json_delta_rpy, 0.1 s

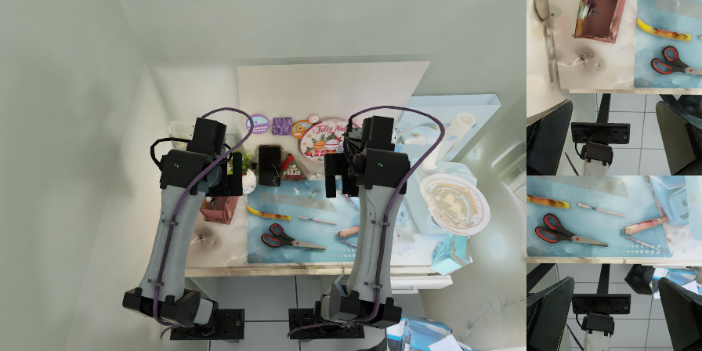R 270 -213 314, 46 0 -89, 1 -100 1, 87. L 278 119 313, 47 2 -88, 1 -100 -2, 87. Camera -84 -14 985, 51 2 -86, -1 -100 -2

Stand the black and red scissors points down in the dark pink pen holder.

{"right": {"position": {"x": 0.5, "y": 8.5, "z": -8.2}, "rotation": {"roll": -0.1, "pitch": -0.4, "yaw": 1.7}, "grip": 0.92}, "left": {"position": {"x": -1.8, "y": 1.5, "z": 0.9}, "rotation": {"roll": -0.1, "pitch": -0.2, "yaw": 0.0}}}
